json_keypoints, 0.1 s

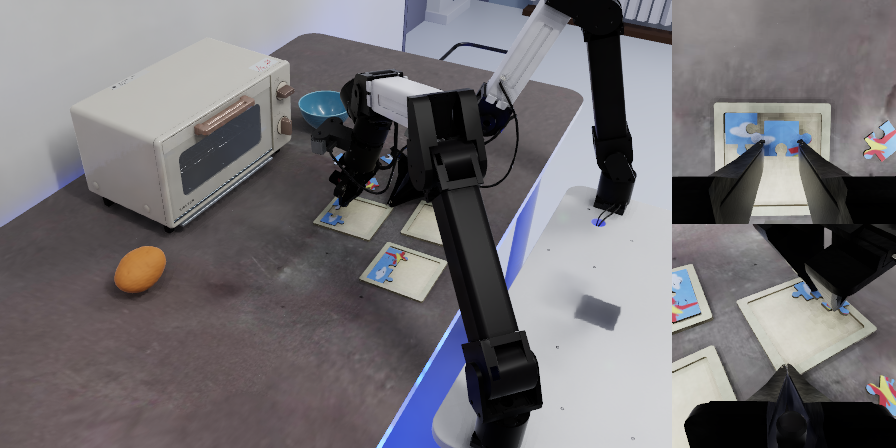R 343 -77 14, 36 73 -58, 89 -45 -1, 0. L 410 -24 34, 28 -1 -96, 8 -100 4, 28. Camera -95 876 758, 40 -69 -61, -86 -51 0
{"right": {"points": [299.5, -165.3, 83.4, 334.1, -72.8, 14.5, 351.9, -81.7, 14.4]}, "left": {"points": [375.8, -23.0, 149.6, 411.7, -48.4, 35.3, 407.8, -0.2, 33.6]}}

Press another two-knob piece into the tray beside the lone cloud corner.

{"right": {"points": [299.5, -165.3, 83.5, 334.0, -72.9, 14.5, 351.9, -81.8, 14.4]}, "left": {"points": [376.1, -21.7, 148.7, 411.2, -40.3, 33.9, 408.1, -2.6, 33.1]}}
